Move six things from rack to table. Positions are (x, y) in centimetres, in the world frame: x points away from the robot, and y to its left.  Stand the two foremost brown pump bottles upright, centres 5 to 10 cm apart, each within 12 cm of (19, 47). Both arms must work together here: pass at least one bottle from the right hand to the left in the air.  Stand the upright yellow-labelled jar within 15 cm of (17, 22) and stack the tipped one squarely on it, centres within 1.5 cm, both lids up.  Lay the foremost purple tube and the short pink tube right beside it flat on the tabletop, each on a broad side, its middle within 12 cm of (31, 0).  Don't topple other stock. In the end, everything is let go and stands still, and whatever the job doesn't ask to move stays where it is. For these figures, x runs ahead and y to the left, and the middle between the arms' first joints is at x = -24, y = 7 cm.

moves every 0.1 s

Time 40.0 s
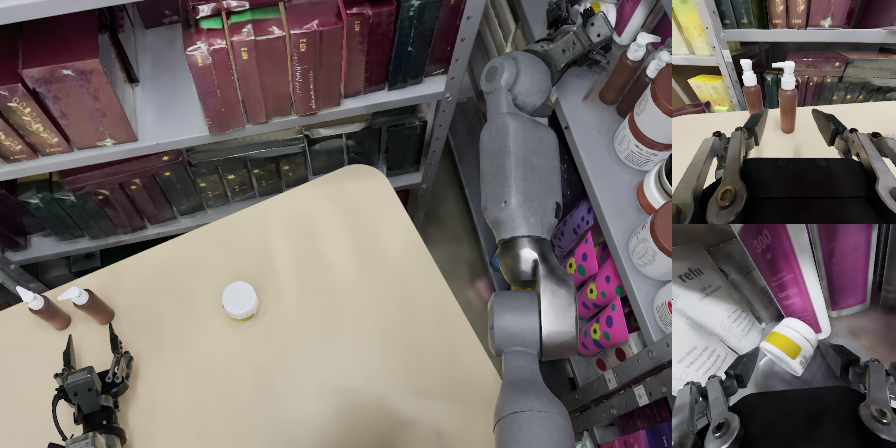C567 R614738449563534570560535428087e561719306 L399771318471526592595500530063e399740162

R502498500
R502499500
R502499500
R502499500
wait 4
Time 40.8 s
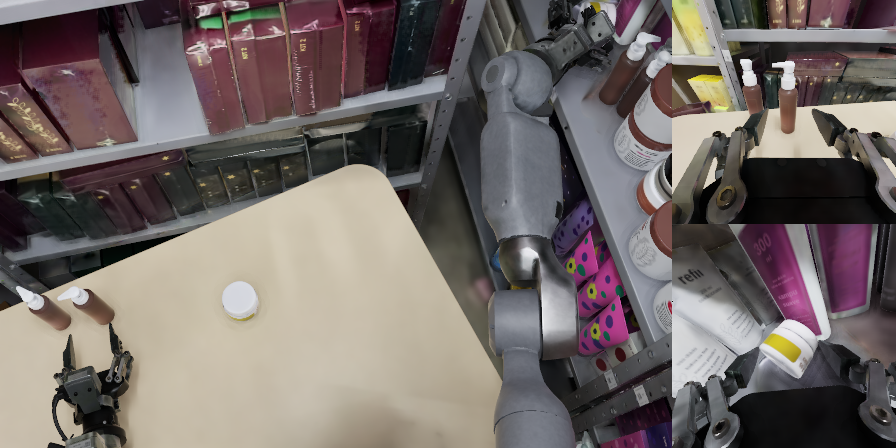C567 R615737449563534570560535428087e561719306 L399771318471526592595500530063e399740162

R500500500500500500460 L500500500500500500520
R500500500500500500460 L500500500500500500520
R500500500500500500460 L500500500500500500515
R500500500500500500460
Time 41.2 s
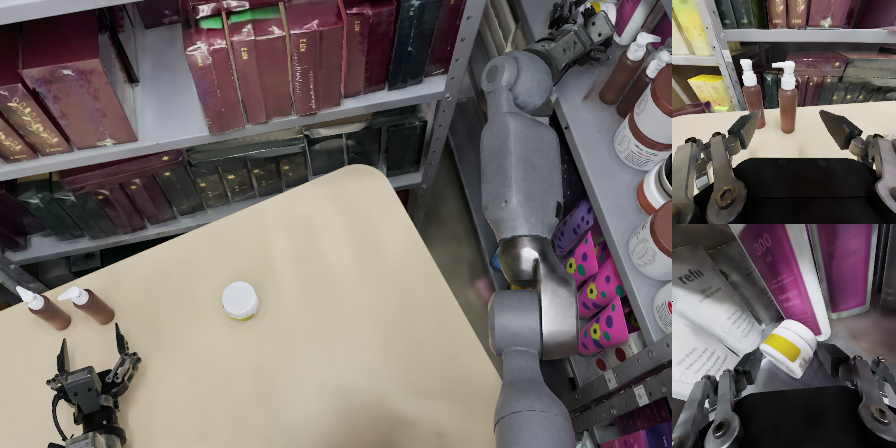C567 R615737449563534570560535428075e561719306 L399771318471526592595500530083e399740162

R500500500500500500460
R500500500500500500460
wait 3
R500500499
R500499499
R497496496 L504499502500502500500
